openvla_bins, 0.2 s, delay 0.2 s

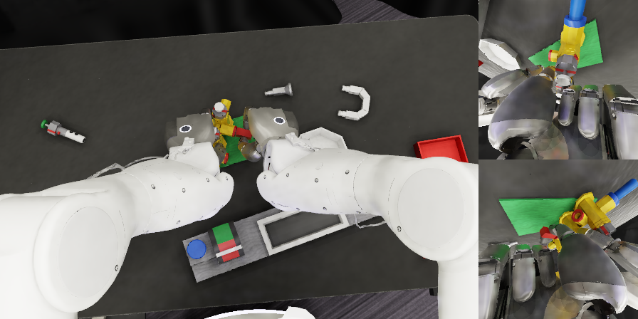R 11 -53 952, -34 13 93, -31 92 -23, 12, tips -45 -88 195, -44 -108 194, -28 -76 99, -8 -78 92, 10 -84 81. L -52 -43 925, 15 14 98, -50 -84 19, 29, tips -44 81 199, -43 121 200, -19 77 101, 2 79 94, 19 86 84. Camera 956, 0 -25 -97

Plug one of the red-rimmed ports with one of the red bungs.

126 128 128 128 128 128 0 128 128 128 128 128 128 128 128 128 128 128 128 128 128 128 128 128 128 128 128 128 0 128 128 128 128 128 128 128 128 128 128 128 128 128 128 128
